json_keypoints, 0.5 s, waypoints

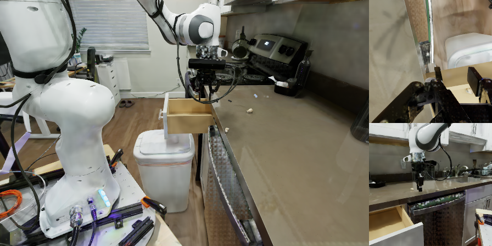R 511 32 61, -1 -3 -100, -66 75 -1, 40. Camera -27 -492 350, 55 68 -49, 78 -63 0
{"arm": {"points": [512.2, 34.8, 180.6, 530.5, 9.2, 61.0, 490.7, 54.1, 60.4]}}

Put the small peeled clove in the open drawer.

{"arm": {"points": [446.5, -149.6, 173.0, 465.6, -173.9, 53.2, 427.7, -127.4, 52.8]}}
